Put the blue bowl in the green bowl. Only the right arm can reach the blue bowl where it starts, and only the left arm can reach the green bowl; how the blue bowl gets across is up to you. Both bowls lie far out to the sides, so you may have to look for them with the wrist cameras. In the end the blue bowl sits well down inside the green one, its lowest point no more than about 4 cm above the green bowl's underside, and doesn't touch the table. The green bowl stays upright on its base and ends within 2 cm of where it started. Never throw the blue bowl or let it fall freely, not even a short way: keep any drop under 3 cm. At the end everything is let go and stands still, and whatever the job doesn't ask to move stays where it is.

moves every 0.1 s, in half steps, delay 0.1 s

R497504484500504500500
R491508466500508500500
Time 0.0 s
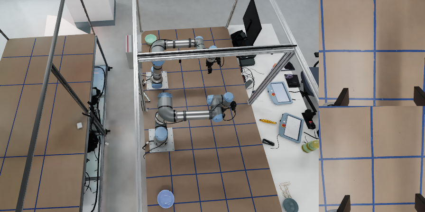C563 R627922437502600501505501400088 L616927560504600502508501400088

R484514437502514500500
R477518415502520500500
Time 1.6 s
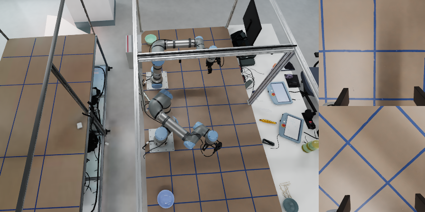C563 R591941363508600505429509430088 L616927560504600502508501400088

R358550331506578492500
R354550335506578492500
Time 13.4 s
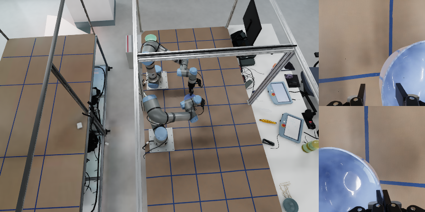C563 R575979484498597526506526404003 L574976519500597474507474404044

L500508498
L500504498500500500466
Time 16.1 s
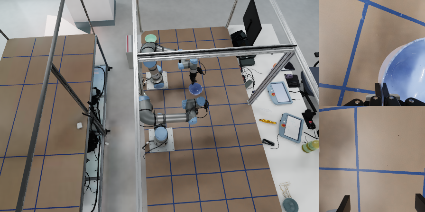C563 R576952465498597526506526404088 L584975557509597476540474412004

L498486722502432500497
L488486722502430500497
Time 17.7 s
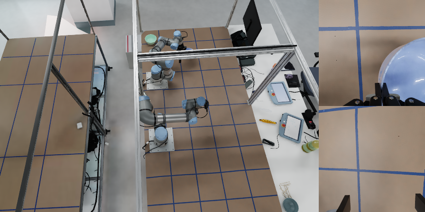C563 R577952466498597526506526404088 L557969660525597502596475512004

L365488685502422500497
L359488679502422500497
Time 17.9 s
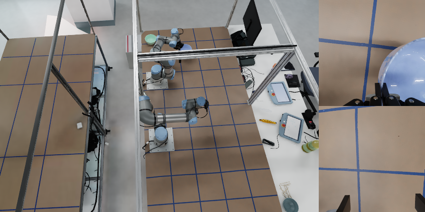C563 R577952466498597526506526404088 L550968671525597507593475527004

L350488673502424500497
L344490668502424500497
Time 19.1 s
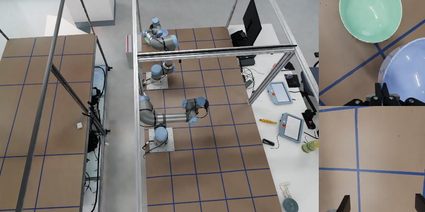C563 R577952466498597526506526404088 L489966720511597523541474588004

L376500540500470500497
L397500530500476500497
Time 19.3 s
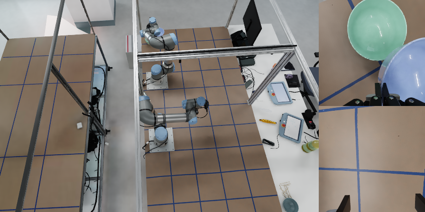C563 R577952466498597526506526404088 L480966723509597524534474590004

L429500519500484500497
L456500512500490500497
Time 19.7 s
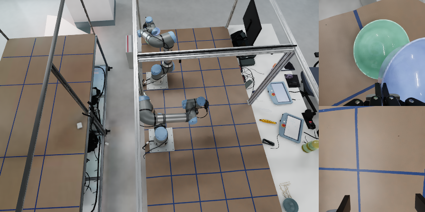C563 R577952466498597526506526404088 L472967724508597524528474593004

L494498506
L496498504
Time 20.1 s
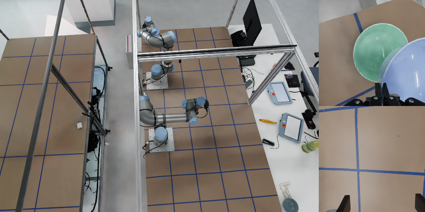C563 R577952466498597526506526404088 L471966725507596525527474593004

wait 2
L490504496
L478506491498500502497
L464518487496500502497
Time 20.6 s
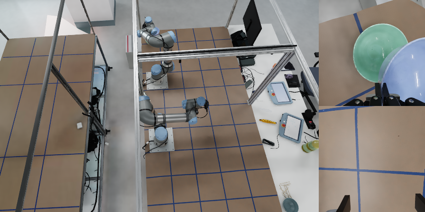C563 R577952466498597526506526404088 L470966725507596526527473593004

L455528484494500502497
L453550482492500502497
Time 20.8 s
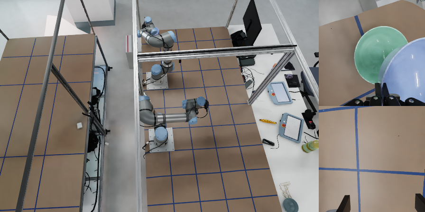C563 R577952466498597526506526404088 L468967725507597525527474593004

L455566482492500502497
L463578485492500502497
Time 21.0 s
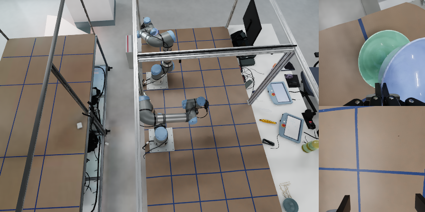C563 R577952466498597526506526404088 L465970724506597523527476593004

L470586487492500502497
L480586489492502502497
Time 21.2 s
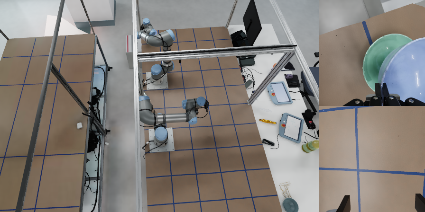C563 R577952466498597526506526404088 L463975723506597522527477593004

L486584491494502502497
L492574494
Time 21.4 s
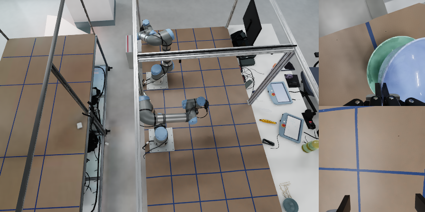C563 R577952466498597526506526404088 L462980723506598521528479594004

L496566494
L498554496
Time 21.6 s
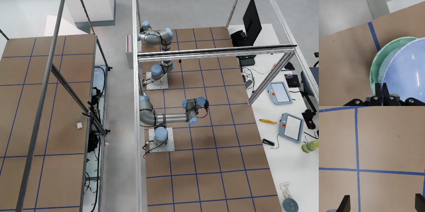C563 R577952466498597526506526404088 L461984722506598520528479594004

L498544496
L500530496
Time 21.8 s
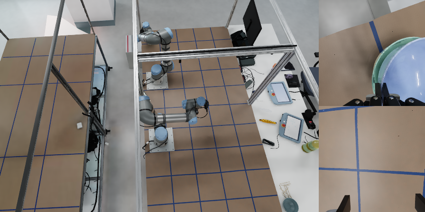C563 R577952466498597526506526404088 L461987722506598520528479594004

L500520496
L500512496
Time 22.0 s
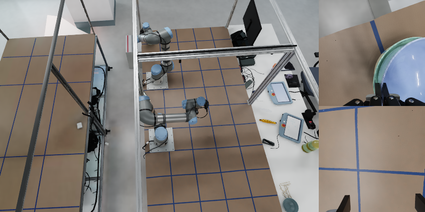C563 R577952466498597526506526404088 L461989722505598520528480594004

L500508496
L500506496
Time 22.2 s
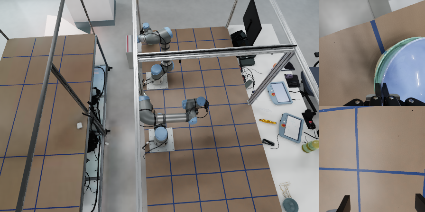C563 R577952466498597526506526404088 L461989722505598520528480594004

L500504498
hold
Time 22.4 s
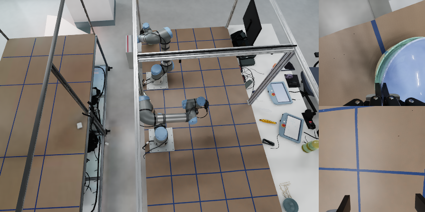C563 R577952466498597526506526404088 L461990722506598520528480594004

hold
hold
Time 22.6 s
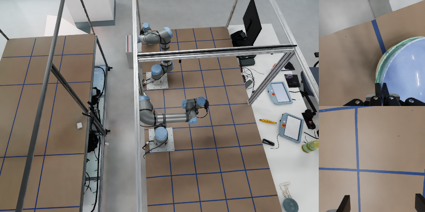C563 R577952466498597526506526404088 L461990722505598519528480594004

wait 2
L500498500500500500540
L500498500500500500540
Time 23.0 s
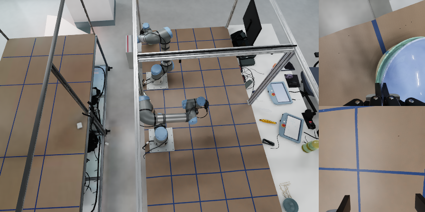C563 R577952466498597526506526404088 L461990722505598519528480594004

L500496500500500500540
L500496500500500500540
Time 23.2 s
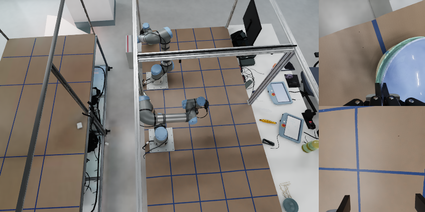C563 R577952466498597526506526404088 L461990722506598519528480594012

L498476496500500500532
L498458494500500500517
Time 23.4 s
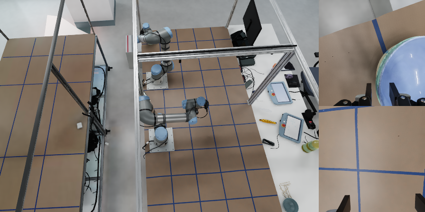C563 R577952466498597526506526404088 L461990722506598519528480594041

L494428488500500500540
L495402482500498500540
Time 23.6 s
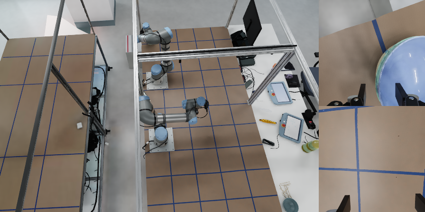C563 R577952466498597526506526404088 L461987721506598519528480594044

L493384478500500500540
L493374476500500500540
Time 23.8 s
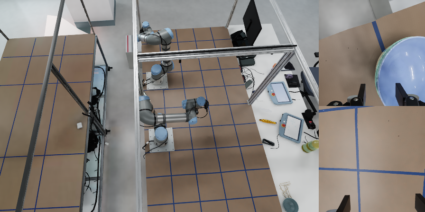C563 R577952466498597526506526404088 L461981720506598519528480594053

L493384478500500500535
L495396480500500500520
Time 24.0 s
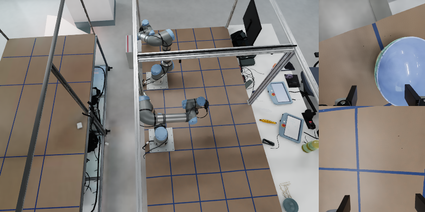C563 R577952466498597526506526404088 L460973719506598519528480594083

L497426486500500500506
L496454492
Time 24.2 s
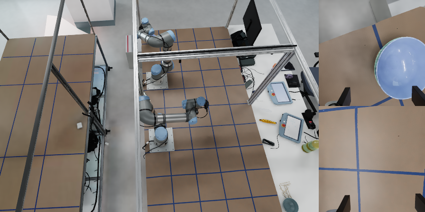C563 R577952466498597526506526404088 L460967717506598519528480594086

L498474496
L498488498
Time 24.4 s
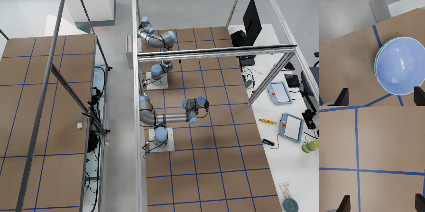C563 R577952466498597526506526404088 L460965717506598519528481594088

L498494500
hold
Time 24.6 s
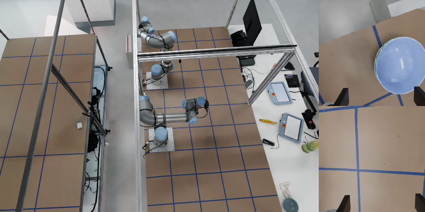C563 R577952466498597526506526404088 L460964717506598519528481594088

hold
hold
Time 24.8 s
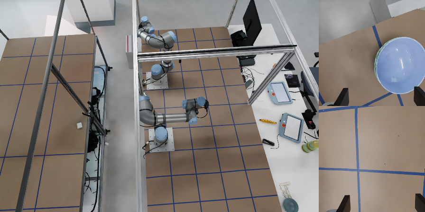C563 R577952466498597526506526404088 L459964717506598519528480594088

hold
hold
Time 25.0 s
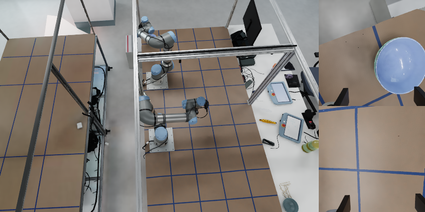C563 R577952466498597526506526404088 L459964717506598519528480594088

hold
hold
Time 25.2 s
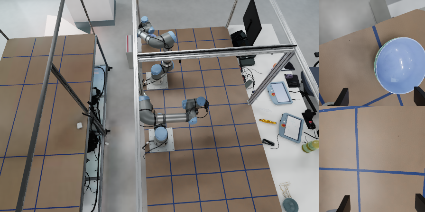C563 R577952466498597526506526404088 L459964717506598519528480594088

hold
hold
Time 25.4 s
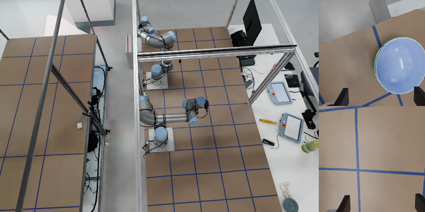C563 R577952466498597526506526404088 L459964717506598519528480594088

hold
hold
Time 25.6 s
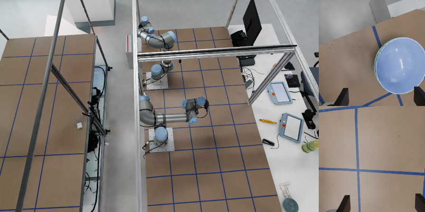C563 R577952466498597526506526404088 L459964717506598519528480594088

hold
hold
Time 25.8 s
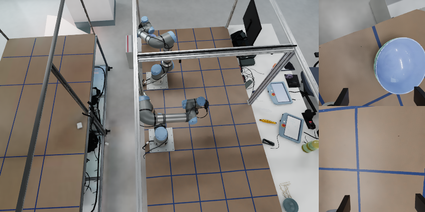C563 R577952466498597526506526404088 L459964717506598519528480594088

done
